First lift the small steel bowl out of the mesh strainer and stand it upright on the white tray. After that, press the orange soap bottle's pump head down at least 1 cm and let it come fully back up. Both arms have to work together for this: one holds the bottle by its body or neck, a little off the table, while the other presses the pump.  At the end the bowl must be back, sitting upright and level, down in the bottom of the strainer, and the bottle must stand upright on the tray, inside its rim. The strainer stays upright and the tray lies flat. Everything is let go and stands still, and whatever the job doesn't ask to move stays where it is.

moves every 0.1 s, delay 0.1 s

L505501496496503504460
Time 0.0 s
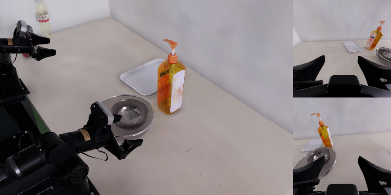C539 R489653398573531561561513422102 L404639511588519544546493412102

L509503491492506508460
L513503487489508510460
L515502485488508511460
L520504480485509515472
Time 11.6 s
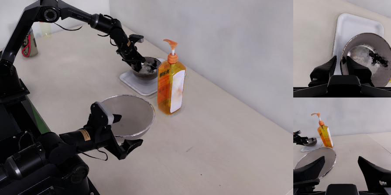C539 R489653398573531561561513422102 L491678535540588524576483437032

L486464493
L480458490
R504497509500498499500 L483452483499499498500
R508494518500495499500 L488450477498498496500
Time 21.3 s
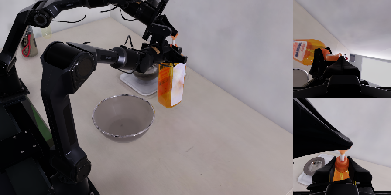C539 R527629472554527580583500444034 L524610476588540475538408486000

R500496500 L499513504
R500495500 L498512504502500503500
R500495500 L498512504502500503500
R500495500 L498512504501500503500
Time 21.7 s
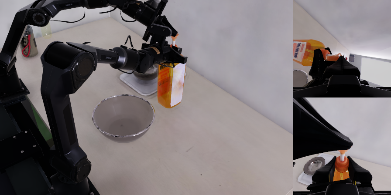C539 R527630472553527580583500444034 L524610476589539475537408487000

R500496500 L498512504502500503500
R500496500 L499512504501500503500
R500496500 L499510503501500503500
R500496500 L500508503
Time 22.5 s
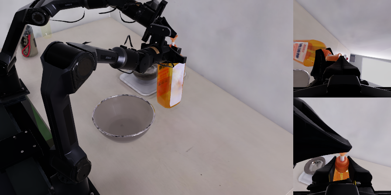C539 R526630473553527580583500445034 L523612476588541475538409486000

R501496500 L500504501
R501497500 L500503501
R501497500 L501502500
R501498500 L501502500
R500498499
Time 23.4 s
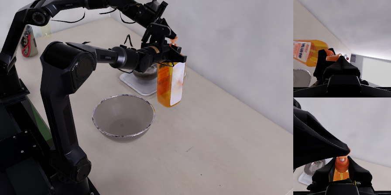C539 R526629473553526580583500445034 L523613477587542475540409486000

hold
L500498500
hold
L500488500
L500478500
L499468501
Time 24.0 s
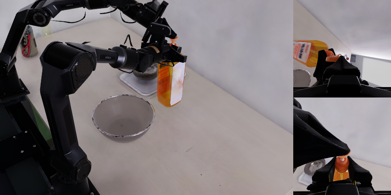C539 R526628472553526581583500445034 L524611477587543475540410485000

R500503501 L497461501
R500504501 L485466515500495499500
R500506501 L481477516500494499500
R500509500 L471474527500491497500
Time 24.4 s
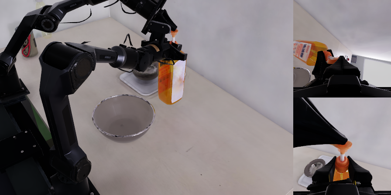C539 R526626473554524581583500445034 L522606480586546478544411485000

R500509500 L466492538507491500500
R500508500 L462509546514492503500
R507508494498502502490 L465526548520497506500
R514508488498504502490 L469536545523500509500
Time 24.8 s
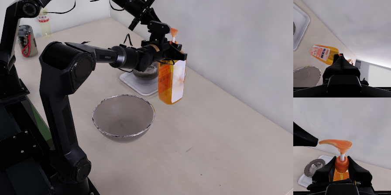C539 R527626473554524581583500445034 L511612493583555490553417482000

R525507479498507502490 L472540542524503510527
R531507473498509501490 L473540541523505511527
R534508469498510501490 L473540541522507512518
R534508469498510501490 L474540541522508512500
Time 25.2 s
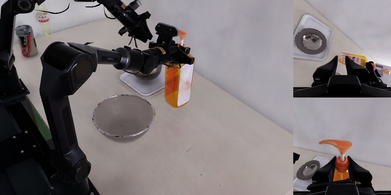C539 R534626466560524576578501438034 L500631508570571504567436462026

R529508473498509501490 L474542540521509513500
R524508477498507501490 L474546541520510515500
R514508487498504501490 L477546539517510515500
R506508494 L479546538515511515500
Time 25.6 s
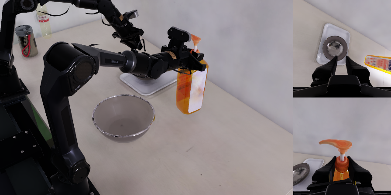C539 R544626457568524569571501430034 L490650524553584516574464442027

R501507499 L484535529512509512500
R500507500 L488525521509508509500
R500507500 L495509510506506503500
R500507500 L501498503503504499500
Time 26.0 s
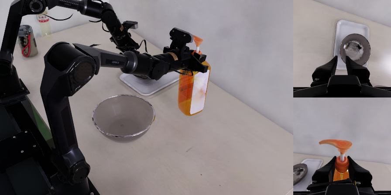C539 R545627457568524569571501430034 L485662532541589521573481434027

R500506500 L504492498501502497500
R499505500 L506489497501501496500
R499504500 L507489497501501496500
R499503500 L507489497501501496500
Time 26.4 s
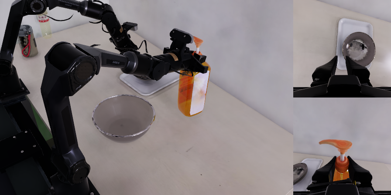C539 R545627457568525569571501430034 L484663533540589521572484433027

R499502500 L506490497500501496500
L506490498500501496500
L505491498500501497500
L504493499
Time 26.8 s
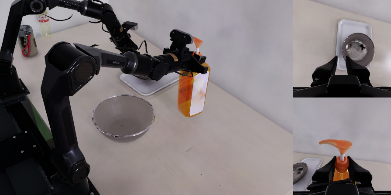C539 R545628457568525569571501430034 L485662533542588521571483432027

L503495499
L502497499
hold
hold
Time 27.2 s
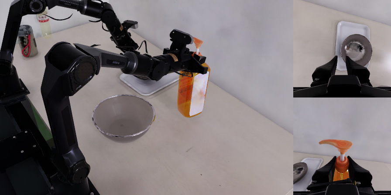C539 R545628457568525569571501430034 L486661533543588521571482432027

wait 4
L504507503
L508513506
L511522507
L512529507
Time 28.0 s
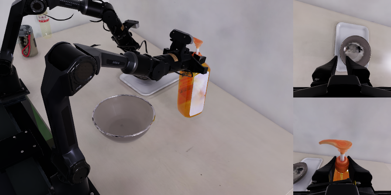C539 R545628457568525569571500430034 L488662534544587521570481431027

L511531507
L511531507
L510528507
L509527507
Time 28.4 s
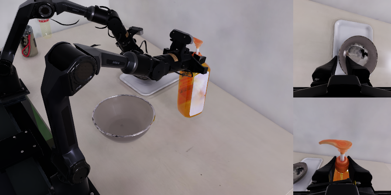C539 R545628457568525569571500430034 L491670535543588521570482431027

L506519506
L502512505
L500507504
L500505503
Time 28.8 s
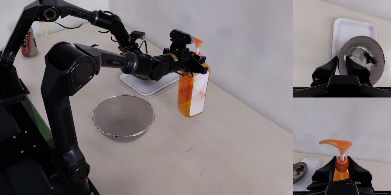C539 R545628457568525569571500430034 L493675536543588521570482431027

L500505503500499500473
L499506503500499500473
L499505502500499500488
L499504501500499500492
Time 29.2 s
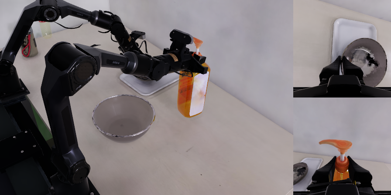C539 R545628457568525569571500430034 L494675536544587521570481431008

L498504501500499501492
L498504501500499501493
L498504500
L498504500
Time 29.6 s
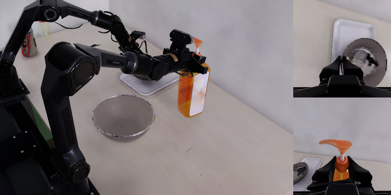C539 R545628457568525569571500430034 L494675536544587521571481432008

L498503500
L498503500
L498503500
L498503500
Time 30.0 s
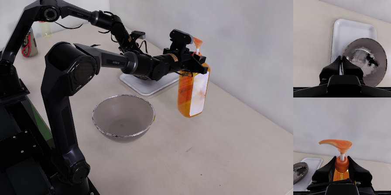C539 R545628457568525569571500430034 L494675536544587521571480433008

L498503500
L498503500
L498503500
L498502500
L498502500
L498502500
L498502500
L498502500
L499502500
L499502500
L499502500
L499502500
L499502500
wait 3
L499490500
L499479500
L499461497
L500443494
L502432477501502497493
L506425461501504492493
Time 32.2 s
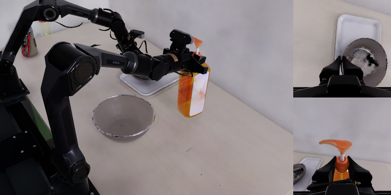C539 R545628457568525569571500430034 L489672536535591520573487433008

L507428443501505490493
L505435432500506489493
L501445427499506491493
L498451427499506492493
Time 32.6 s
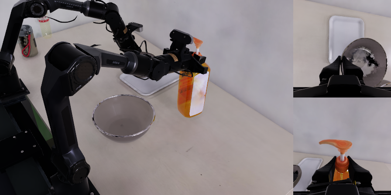C539 R545628457568525569571500430034 L489658520538590520568487428008

L497457427498505492493
L496462426498505491493
L496467424498506491493
L496470424497506492493
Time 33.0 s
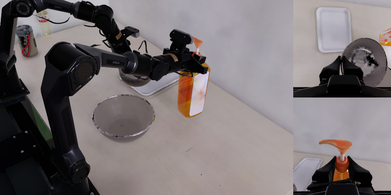C539 R545628457568525569571500430034 L486653497539590518562488423008

L495471424497506492493
L495472424496506492493
L495478429496505492493
L496484434496504492493
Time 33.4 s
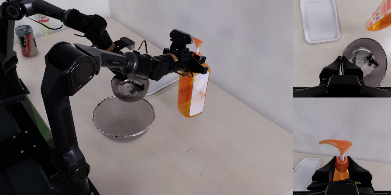C539 R545628457568525569571500430034 L482652471541590515554489417008

L499490447495502492493
L501496457495500493493
L504491472495499493493
L507485482495499493493
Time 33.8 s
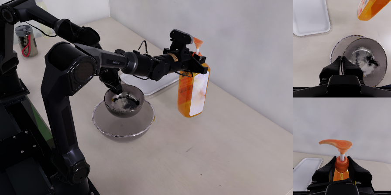C539 R545628457568525569571500430034 L479656459541590515553490416008

L508479487495500492493
L508477488494500492493
L508477488494500492493
L508477488494500492493
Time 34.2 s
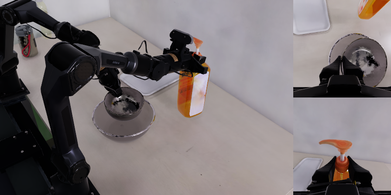C539 R545628457568525569571500430034 L479657458541590515553490416008

L507478489495500493493
L505482492496500495493
L504488495497500497493
L502495498
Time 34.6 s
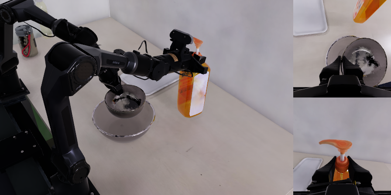C539 R545628457568525569571500430034 L481653456546588512552484416008

hold
hold
hold
hold
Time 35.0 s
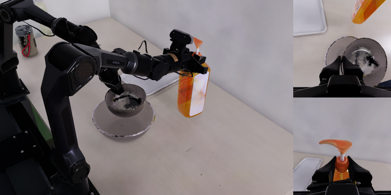C539 R545628457568525569571500430034 L481652456547588511552483417008

L500510502
L500521502
L499534503
L497545504
L498549505
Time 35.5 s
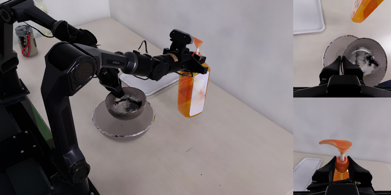C539 R545628457568525569571500430034 L481658455549587509552480417008

L498550504
L498541504
L498533504
L498527504
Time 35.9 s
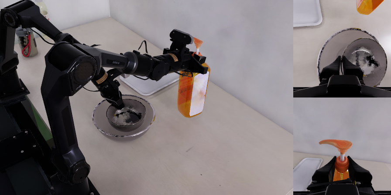C539 R545628457568525569571500430034 L481669455548587510552481417008

L498525504
L497520505
L496515505
L496511505502500502493
